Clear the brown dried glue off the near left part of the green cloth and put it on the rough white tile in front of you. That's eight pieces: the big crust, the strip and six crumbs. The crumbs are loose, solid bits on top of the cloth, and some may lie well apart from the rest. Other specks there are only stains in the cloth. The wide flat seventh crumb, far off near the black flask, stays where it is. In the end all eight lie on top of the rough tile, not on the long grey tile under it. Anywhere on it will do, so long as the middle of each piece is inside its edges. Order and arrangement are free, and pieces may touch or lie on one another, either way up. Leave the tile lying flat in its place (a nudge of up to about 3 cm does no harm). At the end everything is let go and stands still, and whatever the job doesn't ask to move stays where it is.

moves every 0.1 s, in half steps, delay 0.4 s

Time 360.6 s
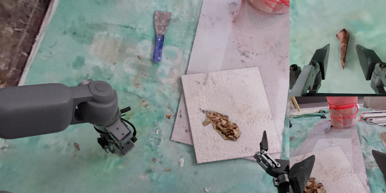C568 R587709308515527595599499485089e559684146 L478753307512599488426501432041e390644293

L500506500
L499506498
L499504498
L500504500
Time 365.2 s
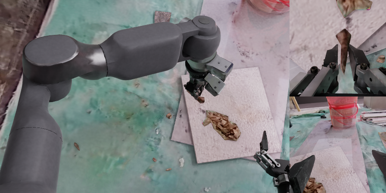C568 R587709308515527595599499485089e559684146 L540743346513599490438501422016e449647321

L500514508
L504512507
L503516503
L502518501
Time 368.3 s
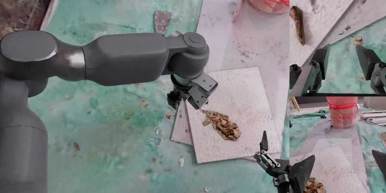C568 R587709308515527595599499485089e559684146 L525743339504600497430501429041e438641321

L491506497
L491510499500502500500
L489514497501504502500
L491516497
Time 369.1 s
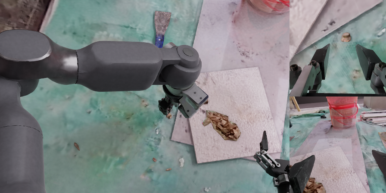C568 R587709308515527595599499485089e559684146 L518748336501600500427501432041e435640321

hold
hold
hold
L499506498502506501492
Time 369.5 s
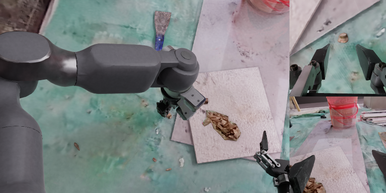C568 R587709308515527595599499485089e559684146 L517750335501600500427501432041e434641321

L501512496502508501492
L503512491500510500494
L504512493500510500500
L502512493501508502500
L502514493501508502500
L501514496
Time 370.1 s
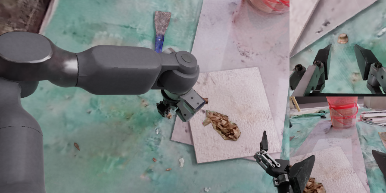C568 R587709308515527595599499485089e559684146 L517751335500600501424501435034e435641321

L499516498
L500512500
L500510500
L501508502
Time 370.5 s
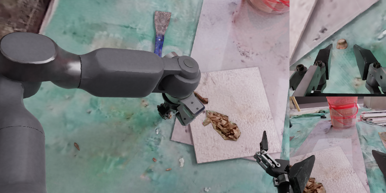C568 R587709308515527595599499485089e559684146 L517754334500600502420501440033e436642321

L501508502
L500508500
L500500500
hold
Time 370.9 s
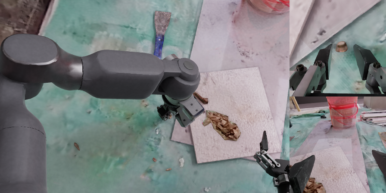C568 R587709308515527595599499485089e559684146 L517756334500600502420501440033e437643321

L500498500
hold
L500502500
hold
L498504501500500500491
L498504501500500500491
L498504501500500500469
L498506501500500500473
L498504501500500500483
L498504501500500500484
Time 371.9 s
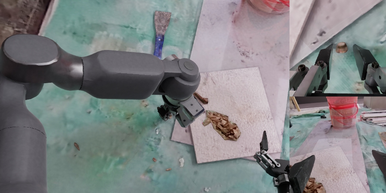C568 R587709308515527595599499485089e559684146 L518756333500600502420501440029e437643321

L498504501500500500484
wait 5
L502484499
L505464496500498500490
L520446490498496499490
L535438485
L548448479499496496490
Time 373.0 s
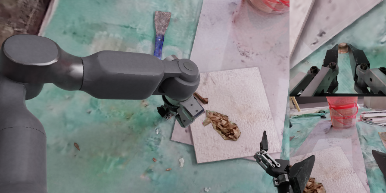C568 R587709308515527595599499485089e559684146 L518756333500600502420501440017e437643321

L558458470498496494490
L558472465497496497490
L562478464
L563492466497498497490
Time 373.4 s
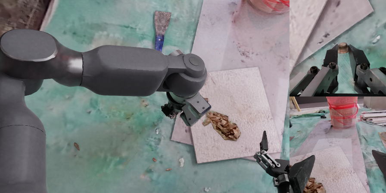C568 R587709308515527595599499485089e559684146 L521747331500600500422500438017e438640322

L557500468497496497490
L534504481
L531510484498498499490
L529516487498496499490
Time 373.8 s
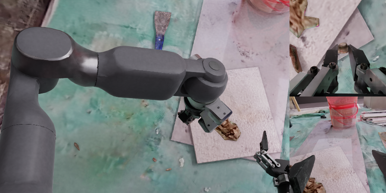C568 R587709308515527595599499485089e559684146 L533743324502600499423501436017e446640323

L528518483
L521514487499498498490
L515514493
L509514495498498499490
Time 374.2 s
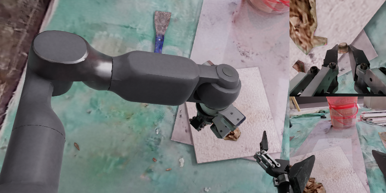C568 R587709308515527595599499485089e559684146 L541744319503600497425500434017e452643322

L508514498
L508512498
L509512495
L508512498
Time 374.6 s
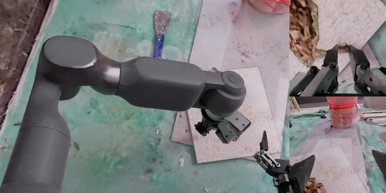C568 R587709308515527595599499485089e559684146 L544748317504600497425500433017e456646322

L504508499
L502504499500498500514
L502500499500498500514
L502500499500500500511
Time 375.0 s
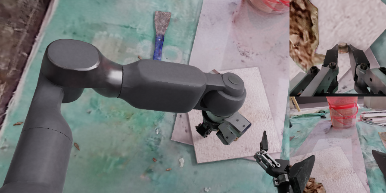C568 R587709308515527595599499485089e559684146 L545751316504600496426500433017e457648321

hold
hold
hold
hold
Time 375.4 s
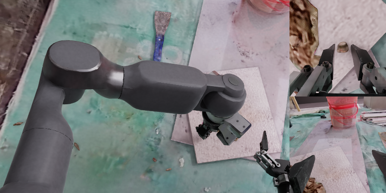C568 R587709308515527595599499485089e559684146 L545751316504600496426500432027e457649321

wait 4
L498484499500494500500
L495468497500486500500
L486458488500476500500
L477458480500468500500
L446464494509460508500e583242510
L420470499512450511500e566276490
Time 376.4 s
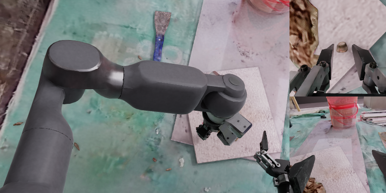C568 R587709308515527595599499485089e559684146 L545750316504600496429500430029e458646321

L409478496512444513500e549320481
L405486489510444514500e529368479
L412494479507450510500e512416484
L428500470504462507500e494460494
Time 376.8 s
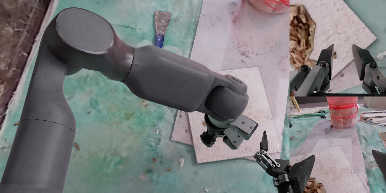C568 R587709308515527595599499485089e559684146 L546743308508599493442499418029e465620324

L445506463502468506500
L453510462499466504500
L456514457499466502500e492500500
L460514458498470501500e501494498
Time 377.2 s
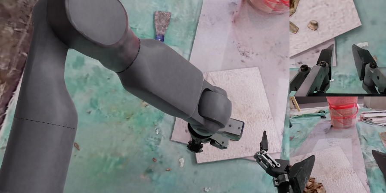C568 R587709308515527595599499485089e559684146 L533741305504600499472500404029e469601322

L470508476501484502500
L476510482499484502500
L478514482499480502500
L475516480499482502500
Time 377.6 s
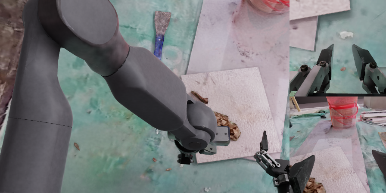C568 R587709308515527595599499485089e559684146 L524744298502600500497500400029e466602322

L480512481499488502500
L486508488500494500500
L491508490500494500500
L489512491499494502500
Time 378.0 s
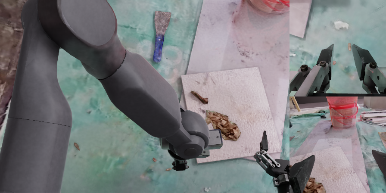C568 R587709308515527595599499485089e559684146 L520746295501600501511501401029e465602323

L489514491498494501500
L489514493500492500500
L489514493501492502500
L493510492
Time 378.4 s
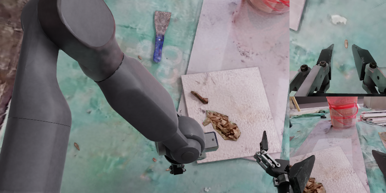C568 R587709308515527595599499485089e559684146 L518747293501600501517501401029e464604323

L496504495e490512503
L496502499e489510504
hold
hold
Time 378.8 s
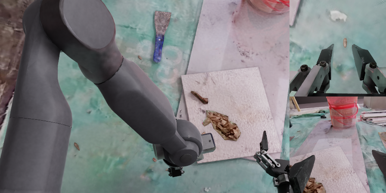C568 R587709308515527595599499485089e559684146 L516750292500600501521501402029e464607324

hold
L501506498498500501493
L501510496498500501493
L501512498498500501495
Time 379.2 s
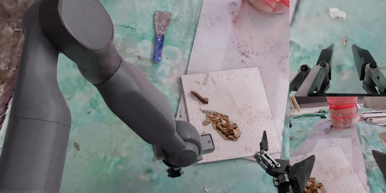C568 R587709308515527595599499485089e559684146 L516750292500600501521501402029e463608324

L501512496
L501514498
L499514496e495520504
L498514499e492520502
L499512498
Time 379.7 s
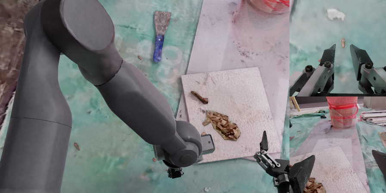C568 R587709308515527595599499485089e559684146 L516752291500600500522500402023e463610324

L501508502
L501508502
L501506502
L500506500
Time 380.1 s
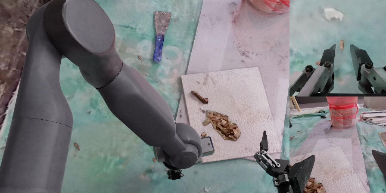C568 R587709308515527595599499485089e559684146 L516755291499600500521500402023e463613325

L498506499
L498506499
L498504499
L498504501
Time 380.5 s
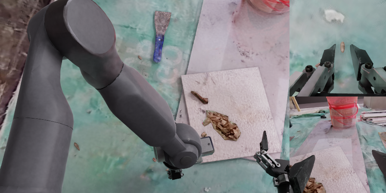C568 R587709308515527595599499485089e559684146 L516756291500600500522500402023e463614325

L498506501
L498506501
L500500500
hold
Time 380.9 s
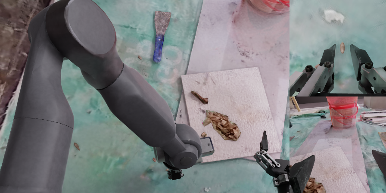C568 R587709308515527595599499485089e559684146 L516756291499600500521500402023e464615325

L500498500
hold
L500500500
L500502500
L500504500500500500490
L500504500500500500490
L498504501500500500480
L498504501500500500485
L498502501500500500493
L498502501500500500495
L498502501500500500495
L498502501500500500495
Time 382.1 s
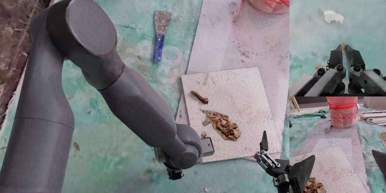C568 R587709308515527595599499485089e559684146 L517757291500600500521500402007e464615325

L501484502500496500495
L503466503500492500495
L520450511501486498495
L532446515503482497495
L544452522503480495495
L549460525503482495495e496492499
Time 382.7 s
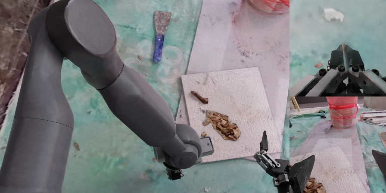C568 R587709308515527595599499485089e559684146 L516755291499600500523500403006e463614325

L556470531503480497495e502504499
L559478530501480498495
L561488529503480495495
L560494532503480495495
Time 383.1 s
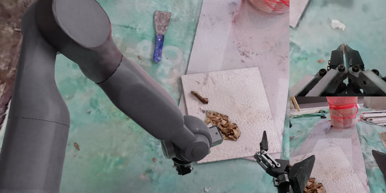C568 R587709308515527595599499485089e559684146 L522746294501600501536500407006e463609324

L557504531501480498495e513544502
L557508531501480498495e507558504
L537508512499486498495
L528512510501490498495
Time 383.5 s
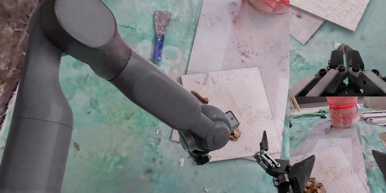C568 R587709308515527595599499485089e559684146 L533742299502600502550501413006e465610324

L528518510501490498495
L524518511499490498495e496554499
L522514510500490500495e487558500
L516514504499492498495
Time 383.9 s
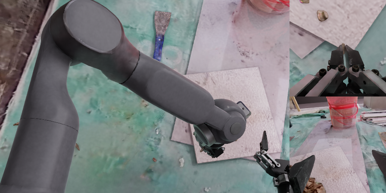C568 R587709308515527595599499485089e559684146 L542744304503600504559501420006e467618324

L511512501
L507512502499496498495
L506514500e491536497
L506514500500496500495e489542497
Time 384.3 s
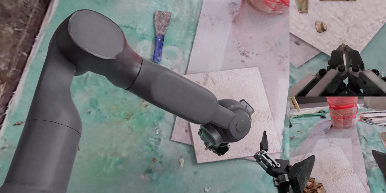C568 R587709308515527595599499485089e559684146 L546748306504600505565501424006e467626324

L506512498
L505504503500498500514
L502500501500498500514
L502498499500500500511
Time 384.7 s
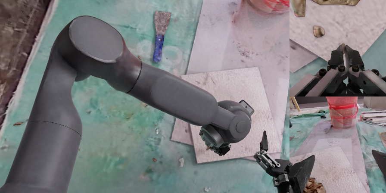C568 R587709308515527595599499485089e559684146 L547750307504600505566501425006e467630324

hold
hold
hold
hold
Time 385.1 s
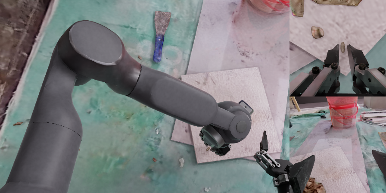C568 R587709308515527595599499485089e559684146 L547752307504600505568501426016e467633323

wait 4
L498486499500492500500
L496474499499484498500
L487464500499474498500
L475462499498466501500e448528501
L467468493498464501514e439542498
L463480482495462497514
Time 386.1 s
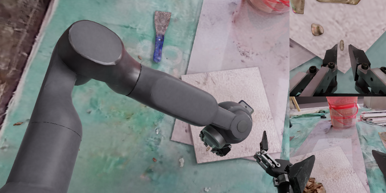C568 R587709308515527595599499485089e559684146 L547749306504600505571500430018e464634324

L459486481495464497510
L454488487498464499500
L454494487498464501500e447530491
L454498485496464501500e446536487
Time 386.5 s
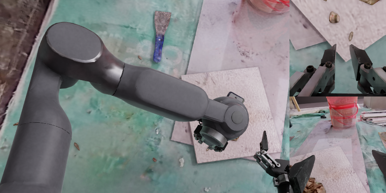C568 R587709308515527595599499485089e559684146 L542743307502600505586501449025e457637324

L455502482496464499500
L454502487498464499500
L454504485498464499500
L452508486496462501500
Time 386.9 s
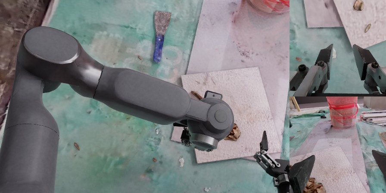C568 R587709308515527595599499485089e559684146 L532741305501600504597500474031e446640323

L454510485496462501500
L455510489498464499500e447530477
L454514487496464499500e446532473
L458516486496464501500
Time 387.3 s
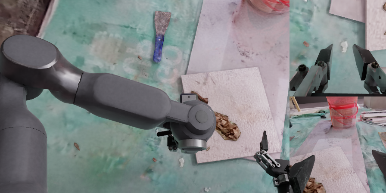C568 R587709308515527595599499485089e559684146 L523742303501600503600499502031e436644320

L474510491498478501500
L479510492498484501500
L477512494499480498500
L477512492498480499500e470526476
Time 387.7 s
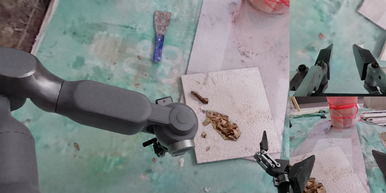C568 R587709308515527595599499485089e559684146 L512745301500600501595500533031e426649316

L481510493498484501500e477528478
L493506496500492500500
L495506497500494500500
L492510500500492500500
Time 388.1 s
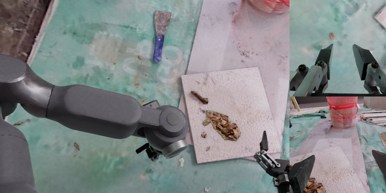C568 R587709308515527595599499485089e559684146 L509746300500600500590500543031e421651314

L489514499500490500500
L489514499500490500500
L492512500500492500500e489520485
L495506504e492516488
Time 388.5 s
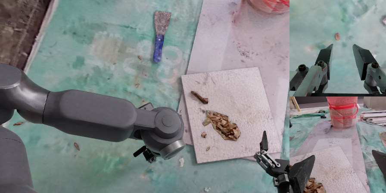C568 R587709308515527595599499485089e559684146 L507748299500600499587500549031e418654311

L498502501
hold
hold
hold
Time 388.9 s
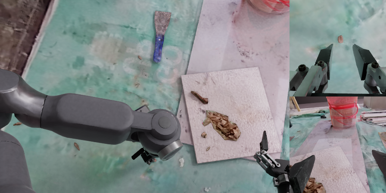C568 R587709308515527595599499485089e559684146 L505750299500600500584500553031e417656309

L496506501500498500493
L494512502500494500493
L496514501500492500494
L497514503500492500500
L497514503500492500500
L497514503500490500500e495520485
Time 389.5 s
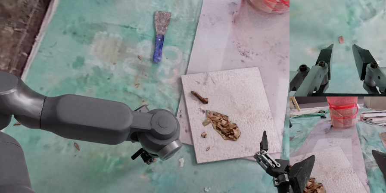C568 R587709308515527595599499485089e559684146 L505751299500600499583500555026e416657308

L499512502e496522487
L499512498
L500510500
L500508500
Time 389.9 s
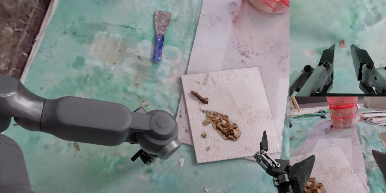C568 R587709308515527595599499485089e559684146 L504754299500600500580500560024e416659307

L502506499
L502506499
L502506499
L502504499
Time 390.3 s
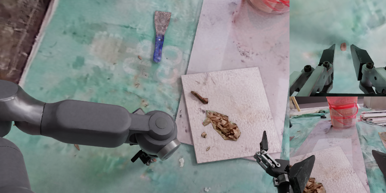C568 R587709308515527595599499485089e559684146 L504755299500600499579501561024e415661305

L502504499
L502506499
L500500500
hold
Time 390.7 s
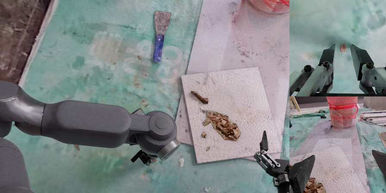C568 R587709308515527595599499485089e559684146 L504756299500600499579501561024e415662305

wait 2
L500502500
L500504500
L500504500500500500492
L500506500500500500492
L499506498500500500479
L499506498500500500482
L499504498500500500490
L499502498500500500493
L499502498500500500493
L499502498500500500493
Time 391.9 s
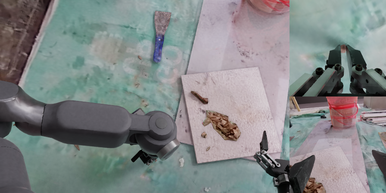C568 R587709308515527595599499485089e559684146 L504757300500600499579500561009e415662305

hold
L504484499
L508466500500502500493
L527450506501506498493
L545444511503508497493
L556450512503510497493
L562460512501508496493
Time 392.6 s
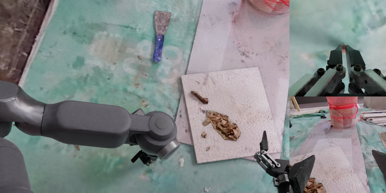C568 R587709308515527595599499485089e559684146 L504755299500600499579501561008e416661306

L563470514501508498493
L563476516503508497493
L567482515503508497493
L565486516501506498493
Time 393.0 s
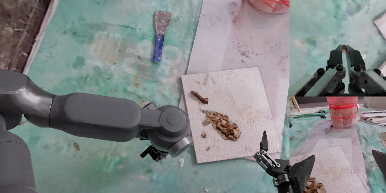C568 R587709308515527595599499485089e559684146 L513746300501600500583499556008e422659310

L567488515501506498493
L566492517501508498493
L567498515501508498493
L568502517501506498493
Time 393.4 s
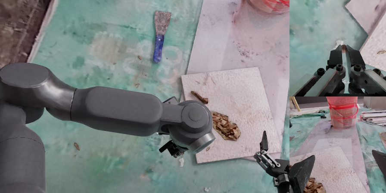C568 R587709308515527595599499485089e559684146 L526742302503600501586497551008e434659314

L567506515501506498493
L562510517501506498493
L538506514
L528512510502502499493
